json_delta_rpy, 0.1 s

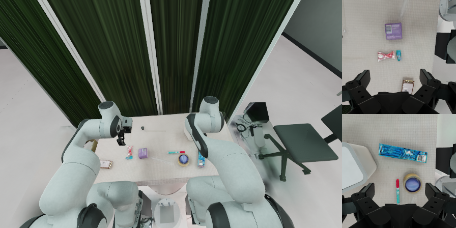R 327 -258 303, -2 1 -100, -100 4 2, 85. L 329 249 303, -1 0 -100, -100 -2 1, 85. Camera -130 -52 1114, 62 -2 -78, -5 -100 -2

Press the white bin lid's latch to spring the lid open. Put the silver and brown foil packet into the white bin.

{"right": {"position": {"x": 6.8, "y": 1.2, "z": -1.5}, "rotation": {"roll": -0.4, "pitch": -0.5, "yaw": 1.4}, "grip": 0.53}, "left": {"position": {"x": 0.8, "y": 5.1, "z": -2.6}, "rotation": {"roll": -0.3, "pitch": -0.4, "yaw": -0.1}, "grip": 0.85}}
